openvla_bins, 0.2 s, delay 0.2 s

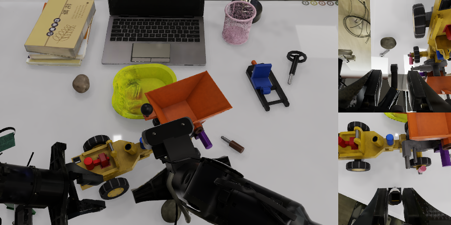R 6 109 606, -21 9 97, 93 -30 23, 17. L -129 141 604, 71 24 66, -19 -84 51, 30. Camera 726, 0 -56 -83

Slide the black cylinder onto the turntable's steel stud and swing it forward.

132 126 131 128 128 125 0 128 128 128 128 128 128 88
